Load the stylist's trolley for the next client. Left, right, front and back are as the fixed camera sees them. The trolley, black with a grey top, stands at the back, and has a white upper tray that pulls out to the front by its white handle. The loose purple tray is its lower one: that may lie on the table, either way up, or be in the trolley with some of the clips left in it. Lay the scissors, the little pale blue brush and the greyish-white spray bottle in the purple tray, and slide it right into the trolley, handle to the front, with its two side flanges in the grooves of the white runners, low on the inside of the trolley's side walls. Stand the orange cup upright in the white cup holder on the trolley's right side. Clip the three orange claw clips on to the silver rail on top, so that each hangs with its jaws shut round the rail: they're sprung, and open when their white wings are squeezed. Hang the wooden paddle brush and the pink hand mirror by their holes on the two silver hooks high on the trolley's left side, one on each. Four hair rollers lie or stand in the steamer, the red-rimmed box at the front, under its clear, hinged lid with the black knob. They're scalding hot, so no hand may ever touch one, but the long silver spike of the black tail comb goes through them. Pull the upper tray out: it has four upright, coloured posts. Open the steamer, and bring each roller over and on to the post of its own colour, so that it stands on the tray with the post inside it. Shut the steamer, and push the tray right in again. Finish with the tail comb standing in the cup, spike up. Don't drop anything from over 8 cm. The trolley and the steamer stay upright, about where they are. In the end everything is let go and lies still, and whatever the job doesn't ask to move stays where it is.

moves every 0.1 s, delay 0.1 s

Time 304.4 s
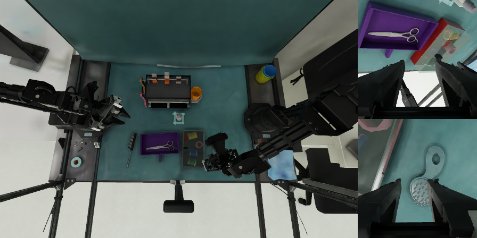C578 R545676244494598517593499536028 L447641280558581491572455553034

R510498500500505502500
R508498500500504502500
R507497499500503502500
R507497499500503502500
R507497498500503502500
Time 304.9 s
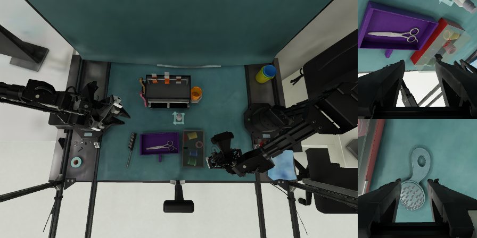C578 R550677246495598519596499529028 L447641280558581491572455553034

R506497498500503501500
R503496497
R502495497
R501495496
R500495495
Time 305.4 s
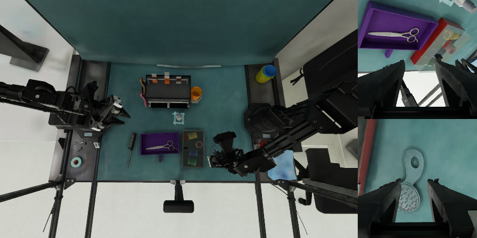C578 R552678247496598521596498527028 L447641280558581491572455553034

R500495495
R500495495
R500496496
R499497497
R499498498
hold
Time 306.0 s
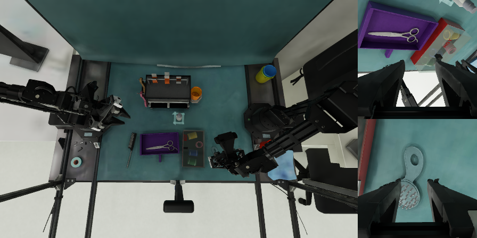C578 R552677246496598520596499526028 L447641280558581491572455553034

hold
R499499499
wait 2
R499511502500500501524
R498522504500501501524
R500530508501501499514
R501531510
R501527511501502498500
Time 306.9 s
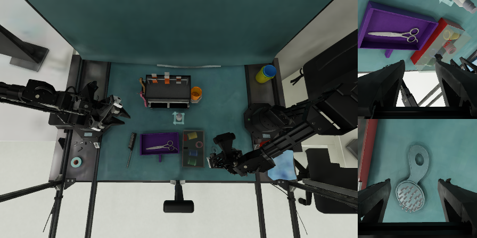C578 R551682246493598518596502526051 L447641280558581491572455553034

R502520510
R503517509502502498500
R503517509502501498500
R504517509502501498500
R503516509502501498500
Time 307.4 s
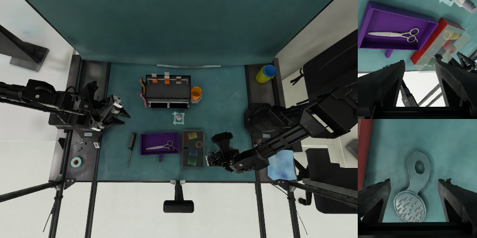C578 R550687247493598518597502525052 L447641280558581491572455553034

R503515509502501498500
R502516510502501498500
R503515509502501498500
R504512509502501497500
R504509508502501497500
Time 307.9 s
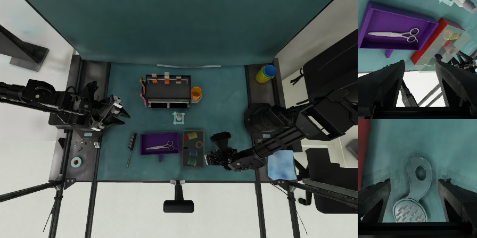C578 R550691247493598518597503525052 L447641280558581491572455553034

R504508508502501498500
R504507508502501498500
R504507507502501498500
R504507508502501498500
R503505506
R501503504
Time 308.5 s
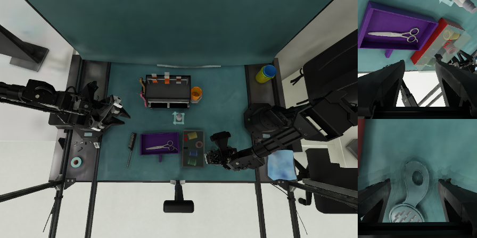C578 R551692249494598519597501524052 L447641280558581491572455553034

R501502502
hold
hold
hold
R500500500500500500460
R500500500500500500460
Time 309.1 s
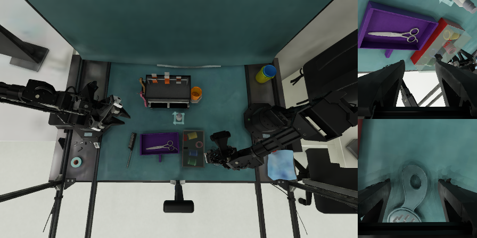C578 R551693249495598520597500524045 L447641280558581491572455553034

R500500500500500500462
R500500500500500500474
R500500499500500500474
R500500500500500500474
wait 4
R499486500 L488502496
R497470500500499500490 L477504492500501501500
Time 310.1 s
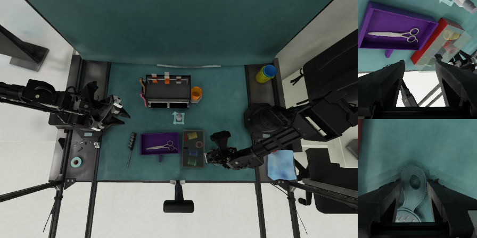C578 R551693250495598520597500523027 L446641280558581492571455553034

R495470498 L479505491
R486467498498496501490 L481506494
R480464499498493501490 L482506497
R475459500498492502490 L480507497501500500500
R471459501498491502490 L486506498
